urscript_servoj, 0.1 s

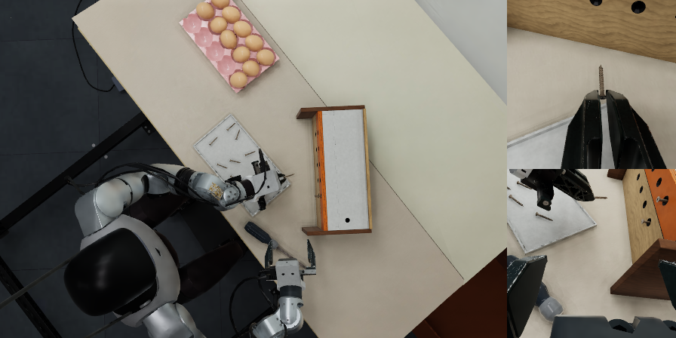R joints -7 -48 -10 -16 23 23 56, 282 -163 113, 50 71 -49, 85 -50 16, 82. L joints -40 9 -32 -4 -50 52 48, 358 -25 53, 80 -23 -56, -28 -96 -1, 5. Camera 288 -3 1221, 2 3 -100, 83 -56 0
servoj([-0.1178, -0.8373, -0.1752, -0.2861, 0.4062, 0.4023, 0.9854]) # right
rq_move(0) # right
servoj([-0.7037, 0.1566, -0.5498, -0.0622, -0.8673, 0.9116, 0.8399]) # left
rq_move(238) # left

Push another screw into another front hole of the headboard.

servoj([-0.7829, 0.1929, -0.5694, 0.0095, -0.8665, 0.9012, 0.6928]) # left
rq_move(255) # left
